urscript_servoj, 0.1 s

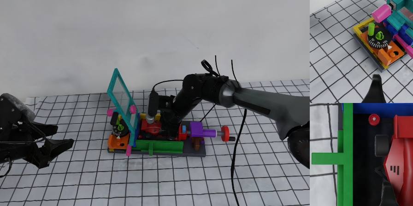R joints 36 125 -98 19 48 -64, 400 29 72, 15 39 -91, 99 -8 13, 40. L joints 34 66 -39 -59 62 99, 277 273 206, 60 -49 -63, -63 -77 0, 58. Camera 24 39 577, 69 2 -72, -1 -100 -4
servoj([0.6199, 2.1804, -1.7105, 0.3247, 0.8303, -1.1162]) # right
rq_move(154) # right
servoj([0.5937, 1.1577, -0.6817, -1.0334, 1.0804, 1.7262]) # left
rq_move(107) # left

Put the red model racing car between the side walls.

servoj([0.6029, 2.2315, -1.7704, 0.3636, 0.9122, -1.1311]) # right
rq_move(255) # right
rq_move(105) # left
